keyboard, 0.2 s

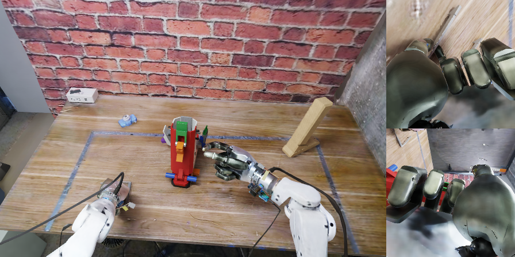R 38 590 450, -95 -30 6, 13 -56 -82, 27, tips 0 -142 245, 1 -176 246, 12 -136 156, 36 -137 150, 50 -146 133. L -281 871 411, -37 93 -2, -7 0 100, 3, tips -35 163 222, -35 177 221, -16 150 130, 6 152 125, 21 163 111. Camera 880, 0 74 68, 100 0 0

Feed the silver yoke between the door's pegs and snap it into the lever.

R> z2 L> r4 w2 x3
